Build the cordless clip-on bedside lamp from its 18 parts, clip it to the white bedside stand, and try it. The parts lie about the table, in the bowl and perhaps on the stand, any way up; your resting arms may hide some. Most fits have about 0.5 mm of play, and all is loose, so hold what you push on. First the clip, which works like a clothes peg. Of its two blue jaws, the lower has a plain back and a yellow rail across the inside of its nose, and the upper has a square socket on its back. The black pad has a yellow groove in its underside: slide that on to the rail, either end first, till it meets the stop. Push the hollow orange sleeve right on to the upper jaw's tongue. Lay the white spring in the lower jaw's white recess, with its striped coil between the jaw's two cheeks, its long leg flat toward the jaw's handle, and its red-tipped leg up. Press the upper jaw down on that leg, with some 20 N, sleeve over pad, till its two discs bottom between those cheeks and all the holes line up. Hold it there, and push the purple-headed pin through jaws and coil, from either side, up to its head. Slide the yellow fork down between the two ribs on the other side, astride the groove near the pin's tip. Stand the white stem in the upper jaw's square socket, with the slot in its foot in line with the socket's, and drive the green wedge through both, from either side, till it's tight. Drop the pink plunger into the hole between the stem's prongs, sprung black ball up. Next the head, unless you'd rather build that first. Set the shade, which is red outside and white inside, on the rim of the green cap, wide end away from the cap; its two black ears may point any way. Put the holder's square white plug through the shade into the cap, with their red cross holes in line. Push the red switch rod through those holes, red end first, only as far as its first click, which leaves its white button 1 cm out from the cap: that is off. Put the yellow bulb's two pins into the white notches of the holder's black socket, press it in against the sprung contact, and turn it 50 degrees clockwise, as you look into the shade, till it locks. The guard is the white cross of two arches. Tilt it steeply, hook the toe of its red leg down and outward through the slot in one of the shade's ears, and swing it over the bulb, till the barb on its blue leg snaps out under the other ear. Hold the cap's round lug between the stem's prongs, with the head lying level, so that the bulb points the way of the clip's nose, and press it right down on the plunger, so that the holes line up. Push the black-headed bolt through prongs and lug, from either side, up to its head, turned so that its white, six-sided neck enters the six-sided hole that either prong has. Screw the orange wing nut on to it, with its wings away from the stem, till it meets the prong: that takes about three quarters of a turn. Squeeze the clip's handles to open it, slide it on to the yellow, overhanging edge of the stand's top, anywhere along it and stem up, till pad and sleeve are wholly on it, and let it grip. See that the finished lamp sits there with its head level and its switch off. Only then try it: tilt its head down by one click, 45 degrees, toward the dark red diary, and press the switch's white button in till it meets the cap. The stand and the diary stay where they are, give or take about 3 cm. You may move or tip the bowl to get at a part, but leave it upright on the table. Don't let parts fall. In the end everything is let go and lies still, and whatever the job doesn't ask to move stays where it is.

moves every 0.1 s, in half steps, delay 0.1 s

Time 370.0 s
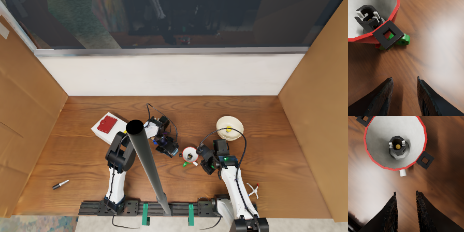C556 R535722329471591530576503565027 L491739341549583474444508417029

R562420601486572499525 L447504470537396517500
R578430614485586496512 L468500464525386494500
R588442617485592496500 L478496464516382477500
R601468614485598496500 L488492467505384458500
R609484613487602494500 L494492469498386445500
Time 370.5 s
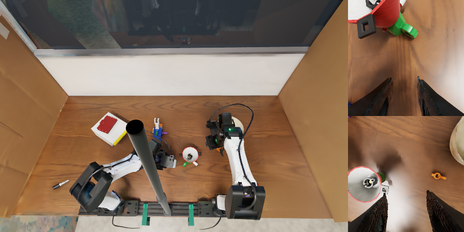C556 R548708352487595529598507520051 L490739331559576527499534406029

R614508607489602494500 L496506473489394437500
R618522605493602492500 L496518476482400437500
R620544594496600492500 L498528486478412441500
R621556589499598492500 L501532493478422444500
R613572573499588492500 L520524511483434448500
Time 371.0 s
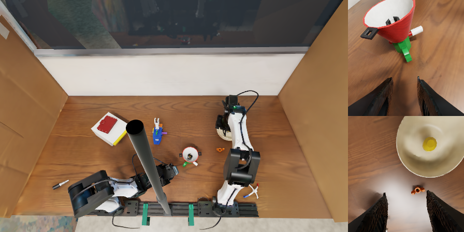C556 R568716374507597524592503460051 L498740320569549553552517416029

R605580561502580491500 L538518523486444450500
R576578540502556494500 L525518536489454468500
R548572526503534497500 L512514546493464479500
R530542511501518498500 L499498540498474486500
R520526498497510497500 L497492533502480491500
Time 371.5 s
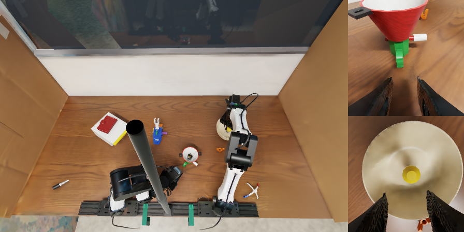C556 R580730385516596522575503434051 L504746321567542562568500427029

R518518491497508497500 L499486527503484493500
R518514491497506497500 L499484527503486493500
R518514491495506496500 L500484526503486493500
R516514490495506496500 L498484524505486494500
R515514491497504497500 L498486522504488495500
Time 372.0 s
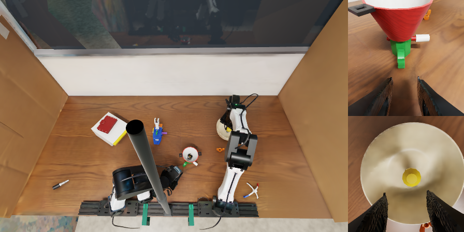C556 R581731385516596521573502432051 L504745322566540564570499429029

R508510493 L495492516503492497500
R503508493 L497496510
R499508492 L498498506
R499506494
R500504497
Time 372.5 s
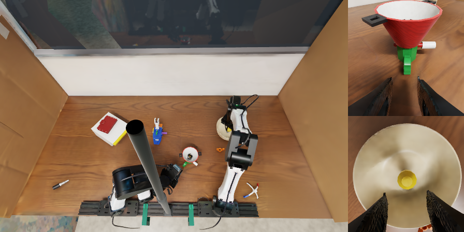C556 R582732384517596520572501431051 L504744324564538567573499432029

hold
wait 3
R493488518504514498500 L522512515502500501500
R487478533507528498500 L541522533504498501500
R490482541511532496500 L546528539
R492484548515528494500 L538528536
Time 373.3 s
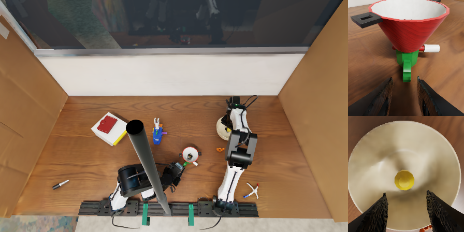C556 R582733385520597517565500424051 L509747329562537569574499433029

R502504527510518498500 L522518520
R510518510503512500500 L511510506502504504500
R510526498499506502500 L505502497502504504500
R509530489496504502500 L503502497
R510534490495504503500 L503502497
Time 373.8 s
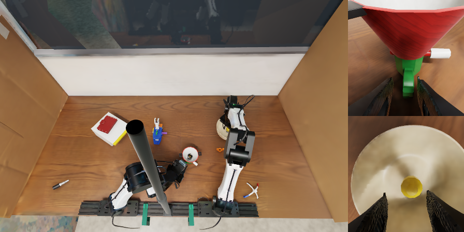C556 R583736387522596518560501420051 L511749332562537570575500434029

R508532496 L504502495
R503528503 L503502497
R499518502 L503502497
R499516502 L501502496
R499516504
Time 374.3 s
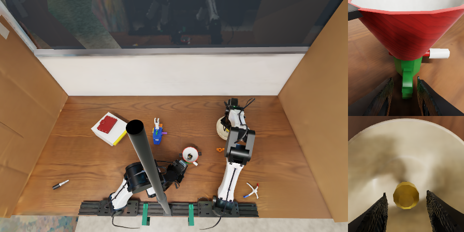C556 R585741386522596516558500419051 L511749332562537569574501433029

R500522503
R499524502
R498520499
R497512500
R497506500
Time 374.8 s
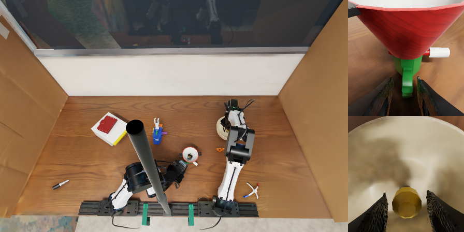C556 R585745386522596515558500419051 L511750332562537569574501433029

R497504500
R497504500
R497504500
R497504500
R496502502
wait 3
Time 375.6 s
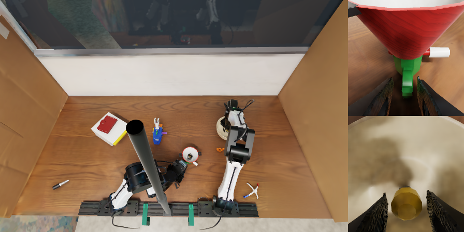C556 R585745386521597515558500419051 L511750332562537569574501433029

hold
hold
R499498502501500498460 L500500500498500499470
R500498503501500498460 L500500500500500500470
R500498500501500498467 L500498500500500500488
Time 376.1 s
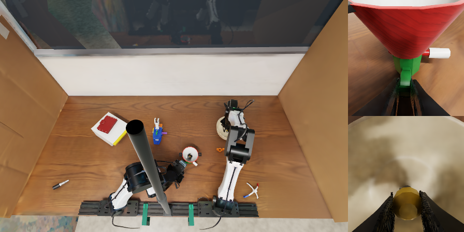C556 R585745386520597515558500419034 L511750332562538569574501433013

R500498500501500498467 L500498500500500500488
R500498500501500498467 L500498500500500500488
hold
hold
hold
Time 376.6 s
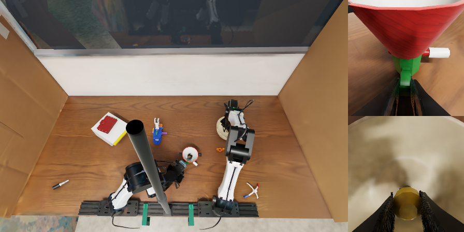C556 R585745387521597516558501419034 L511750332562538569574501433013

hold
hold
R503442512507500498490
R506388525515500497490
R506354528517500495490
R508332535523500493490
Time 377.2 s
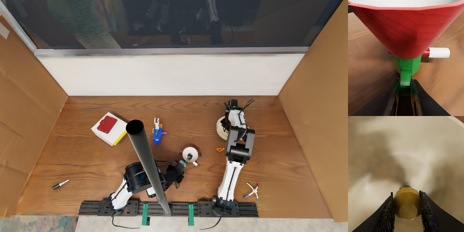C556 R584740385520597512558498419034 L511750332562538569574501433013

R491348531522492495490
R474376526518486497490
R445422502506464499490
R417450482496444499490
R384448466493418499490
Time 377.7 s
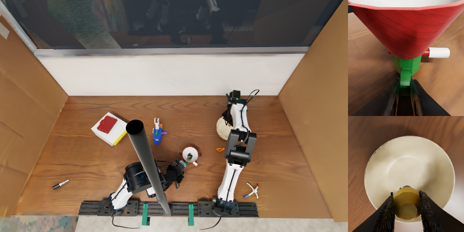C556 R580725387519597517567500426034 L511750332562538569574501433013

R367444452492400501490
R362438445494388501490
R363436441497382503490
R367442432499378502490
R371448425500378503490
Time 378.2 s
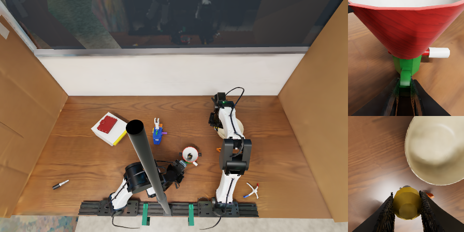C556 R554718375507598519598497482034 L511750332562538569574501433013

R378454415500376503490
R383456409502378504490
R393460404505376504490
R396464399506376505490
R404468392508376506490
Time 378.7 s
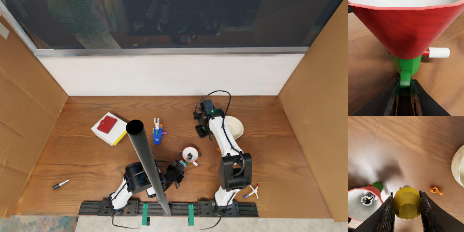C556 R532713357492598516584498555034 L511750332562538569574501433013

R410472389508378509490
R426476400510392510490
R439480413510406510490
R458496443509432508490
R470512463508452506490
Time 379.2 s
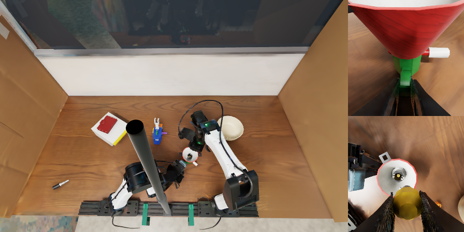C556 R520711340481597511535496593034 L511750332562538569574501433013

R483542483505470504490
R490564490502480501490
R492544488500488503490
R493518487497490503490
R492498491499492504490
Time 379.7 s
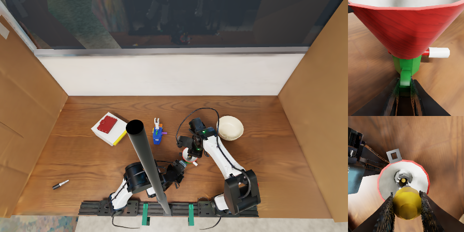C556 R519721339480597511526494597034 L511750332562538569574501433013

R489494494499494504490
R489494494499494504490
R489494494499494504490
R489494494499496504490
R493494497
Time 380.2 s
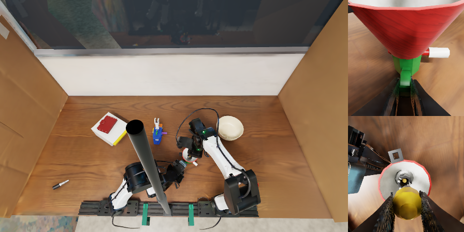C556 R518721338479597510524495597034 L511750332562538569574501433013

R495494496
R497494497
R499494502
R499494502
R500494503
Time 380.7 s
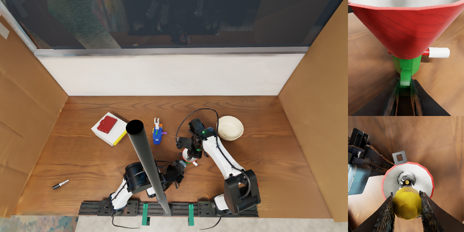C556 R518721337478597509523496597034 L511750332562538569574501433013

R500494503
R500494503
R499496504
R499496504
R500496503
R500496503
R500496503
R500498503
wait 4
R502506504
R502512504499504502490
R502518504
R503520497494504501490
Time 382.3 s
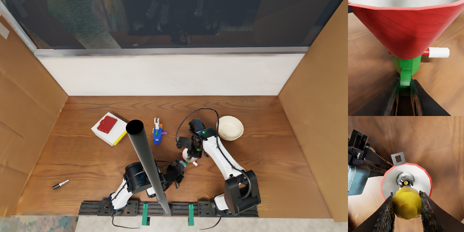C556 R517720339477597512523494597034 L511750332562538569574501433013

R504526495492504501490
R505532494492506501490
R505538494490506500490
R507542488487506500490
R508542483486506499490
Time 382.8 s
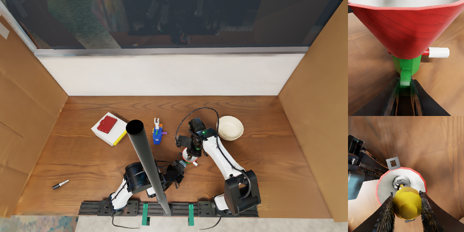C556 R516720340476596514523492597034 L511750332562538569574501433013

R508538483486506499490
R510536485486506499490
R510536485487506497490
R510536485487506497490
R508528486488504498490
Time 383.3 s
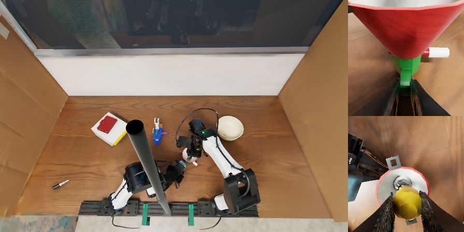C556 R517723339476597511525495597034 L511750332562538569574501433013

R505514494494502501490
R503506497
hold
hold
hold
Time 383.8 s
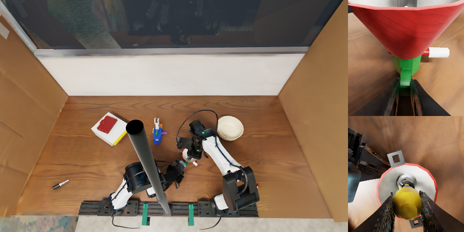C556 R518725338476597508526498597034 L511750332562538569574501433013

hold
R498504499
R497508497
R497510497
R497510497
R497510497
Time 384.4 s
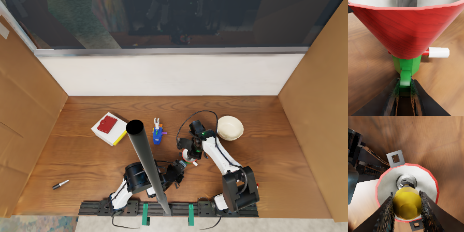C556 R518727338476597509526497597034 L511750332562538569574501433013

R497512497
R497514497
R497514497
R497510497
R497506497
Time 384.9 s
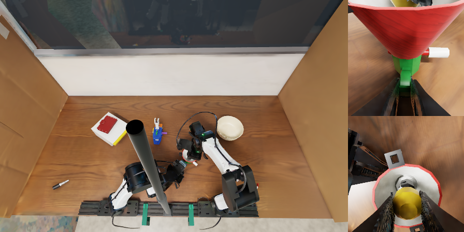C556 R518729338476597509526497597034 L511750332562538569574501433013

R497504497
R497502497
R497502497
R497502497
hold
R498508499
R500514500
R500516500
R504516495498500496490
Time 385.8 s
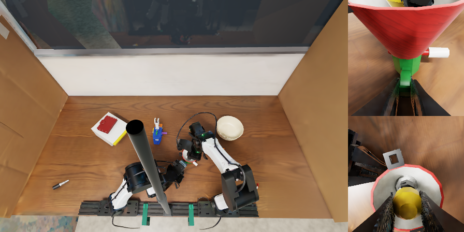C556 R518730338476597509526497596034 L511750332562538569574501433013

R505518491495500493490
R507518488493500492490
R509518489495500493490
R508514491495498493490
R509514489495498493490
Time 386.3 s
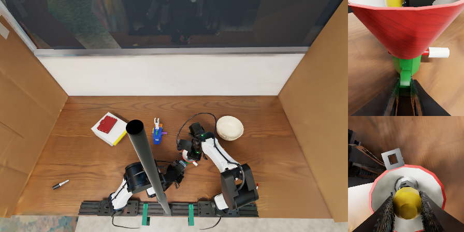C556 R518731338476597509527498596034 L511750332562538569574501433013

R508512491495498493490
R508512491495498493490
R508512491495498493490
R508512491497498495490
R506510492
R506510492
R506510492497500495490
R506510492497522497490
R505508494497546497490
R505508491497564497490
R508510491495574496490
R508510491494578498490
R509510489494582498490
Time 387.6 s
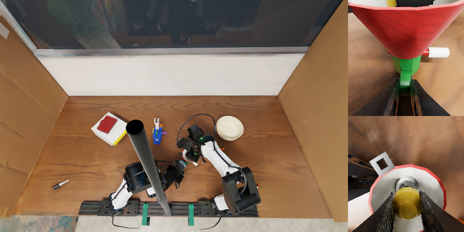C556 R518731338480597516552497585034 L511750332562538569574501433013

R509510489496582499490
R509510489496584499490
R507504495499584502490
R504498501502584504490
R504498501502562504490
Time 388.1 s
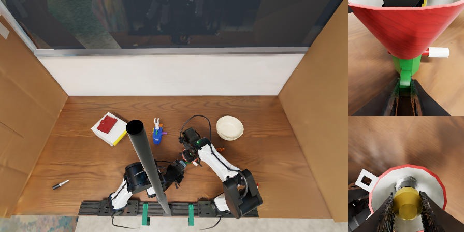C556 R518731339492597524588496547034 L511750332562538569574501433013

R503498500502540504490
R503498500502520501490
R501498498502512501490
R501500498500512503490
R501498498500512503490
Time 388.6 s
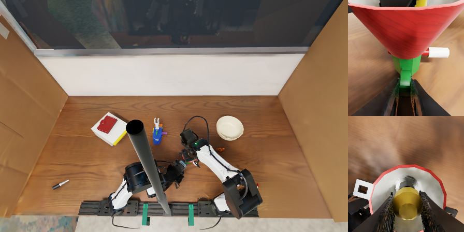C556 R518731339494597525593496536034 L511750332562538569574501433013

R501500498500512503490
R501500498500510503490
R501500498500510503514
R501500498500510503513
R501498498500510503511
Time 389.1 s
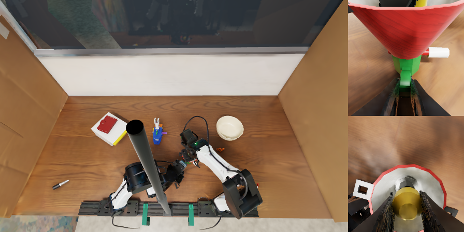C556 R518732338495597524595497531046 L511750332562538569574501433013

R497490507
R495490509504494501500
R497490507504492501500
R497490507504492501500
R497490507504492501500
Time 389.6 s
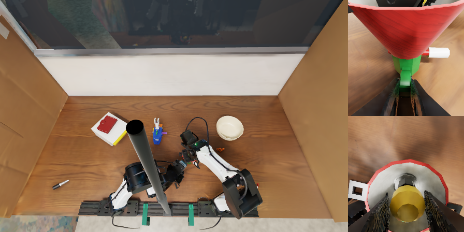C556 R519732338495597524596497528046 L511750332562538569574501433013

R497490507504494501500
R497490507
R498490506
R496492505
R496494505
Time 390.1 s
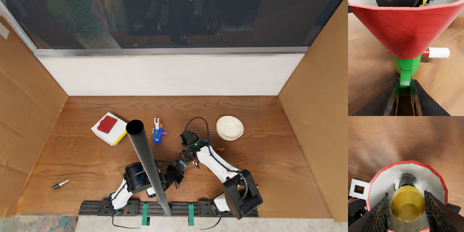C556 R518732338495597525595497531046 L511750332562538569574501433013

R496496505
R499496504
R499496504
R497496503
R497496503
R497496503
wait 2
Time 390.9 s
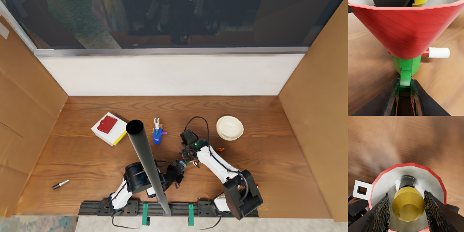C556 R518731339494596526595497531046 L511750332562538569574501433013

hold
hold
R502466491500496500500 L500500500498500499522
R502430481503490503500 L500500500500500500522
R508416483505492504500 L471492472499500502517
R513422490505494504500 L444486442497502503500
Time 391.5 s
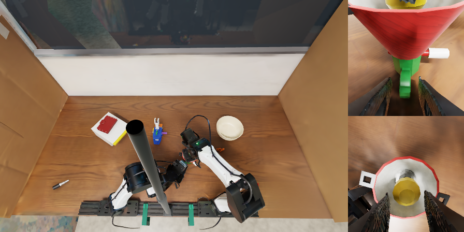C556 R519722336494596527594497533046 L510749331562538569574501433033

R541472471493506502500 L434480455496496505500
R567510451483516502500 L441478484497488503500
R598520435478530511478 L457452535497480500500
R618528420475540516478 L466432565495476496500
R623530417474544523489 L449416595495468493500
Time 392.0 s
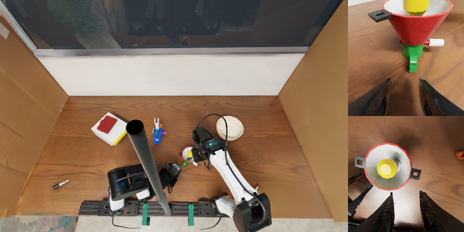C556 R535716329493597523599503515024 L499742329556543571578502437034

R616530419474542526500 L438416609491464492500
R609540418472540529500 L420430613485462496500
R604546422471536533500 L415436612485462496500
R609536434479534532500 L412442606484464495500
R617524447487532528500 L407450603484464495500
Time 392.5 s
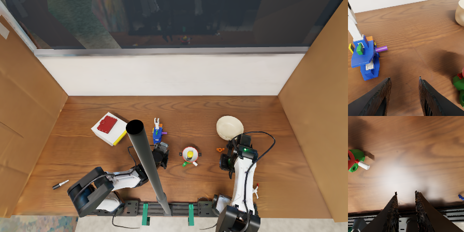C556 R564719315485598513594518470024 L479729352532551580593499463034

R620520450492532527500 L400462599481462495500
R624520448491532524500 L397474597478462495500
R622532441489534527500 L389476590479460494500
R620538440487536526500 L383478585479460494500
R618542439487538526500 L376482575481460492500
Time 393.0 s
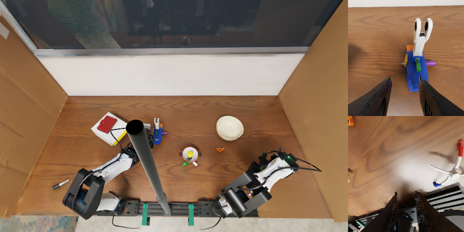C556 R593724304473595512574529439024 L454722370508563577600495494034

R617546437484540526500 L371482571481458492500
R591546447487532520500 L366486562480458489500
R567544461487526516500 L362488556480456489500
R524542489494514508500 L357492544480454487500
R501546508497506503500 L355494537482454488500
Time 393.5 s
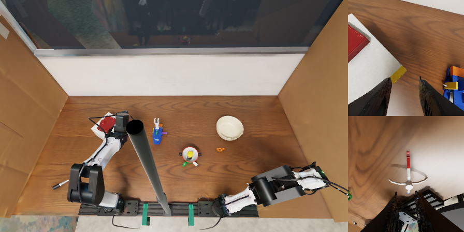C556 R613732296467593513556531423024 L423718381487574566596492527034

R482536509498502506500 L352496525483454486500
R468530502497502513500 L350498518484452485500
R466524498499502514500 L348500504483450483500
R468524498499502514500 L349502494484450482500
R468522498499502514500 L351504481485448480500
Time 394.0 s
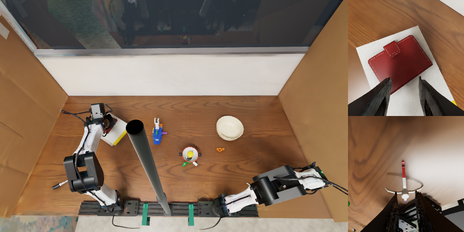C556 R615734297470594513557529423024 L391715382474583549579490560034

R471522497499502514500 L350506472487448482500
R477518500498502512500 L355510458488446480500
R484512500499500507500 L358514447486446479500
R492506501 L365518432488444477500
R496502502 L370520426490442477500
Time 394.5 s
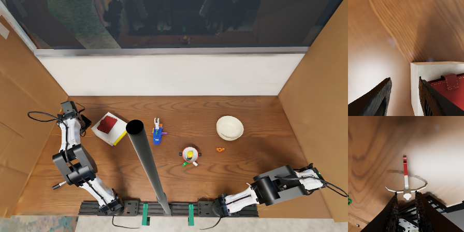C556 R611736297465593513554531422024 L360714370470591529550489586034

L379524411492440475500
L386526403492440475500
L400532391493440474500
L411536385493438474500
L425540373494438472500
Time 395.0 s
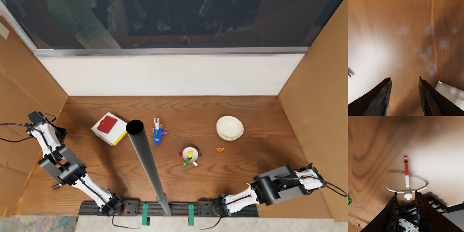C556 R611736297465593513554531422024 L338716346476596512509490599034

L432544371494436472500
L461554361495436471500
L484564354495436468500
L507578357498440468500
L515580366501442470500
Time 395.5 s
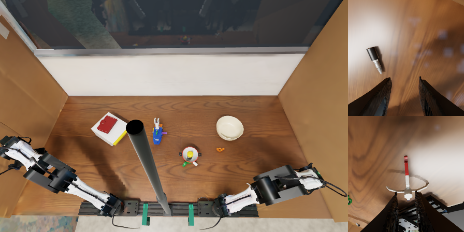C556 R611736297465593513554531422024 L329724316490600501465496594034

L523572395500452477500
L520560424501462486500
L509554466501478493500
L493552492498490499500
L493538502
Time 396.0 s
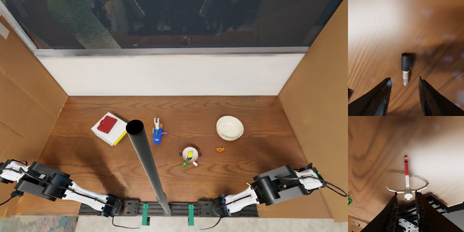C556 R611736297465593513554531422024 L330736302497600501445498583034

L504534498495498493500
L511532496496498489500
L509532495496498489500
L509532495496498489500
L508530496498498490500
L508522496498498493500
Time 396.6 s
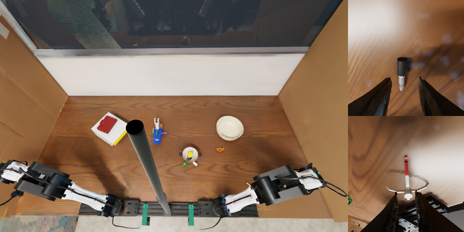C556 R611736297465593513554531422024 L330739302499600500444499583034

L507512498
L504506498
L504506498
L503504500
hold
